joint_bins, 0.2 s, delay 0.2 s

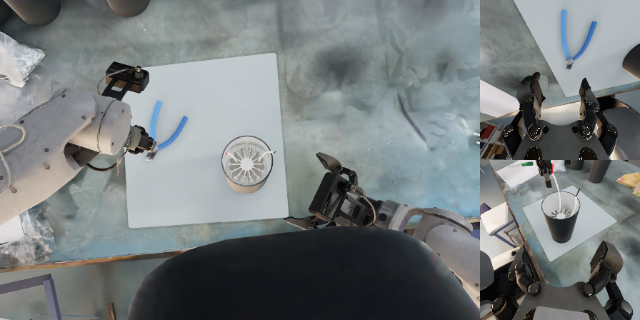R joints -109 -26 67 -127 -58 -10 5, 271 -99 152, 48 77 -42, 85 -53 -1, 120. L joints 27 -43 -13 -99 18 30 -71, 390 200 99, 8 -3 -100, -35 -94 0, 70. Camera 193 12 1015, 15 -1 -99, -9 -100 0

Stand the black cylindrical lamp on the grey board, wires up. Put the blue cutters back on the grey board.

done
